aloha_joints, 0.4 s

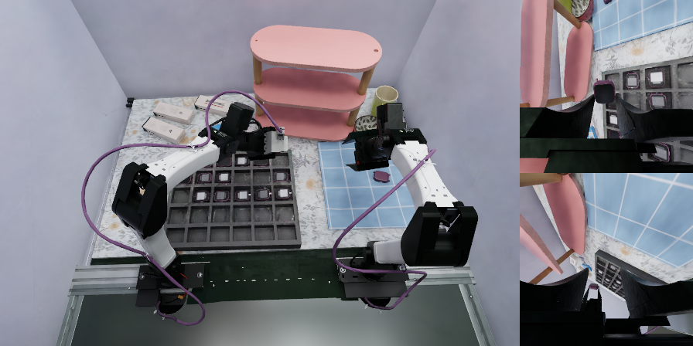R joints -2 76 62 -48 -7 82, 321 -259 172, 48 10 -87, -86 -11 -49, 64. L joints -35 99 76 -19 28 58, 357 -14 167, 26 -76 -59, -89 5 -46, 41. Camera -197 9 938, 51 1 -86, -2 -100 -3
[-0.620, 1.735, 1.326, -0.328, 0.487, 1.010, 0.45, -0.033, 1.332, 1.089, -0.829, -0.126, 1.429, 0.70]

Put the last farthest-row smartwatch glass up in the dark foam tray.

[-0.651, 1.995, 1.685, -0.670, 0.395, 0.960, 0.31, -0.119, 1.476, 1.165, -0.941, 0.060, 1.438, 0.70]
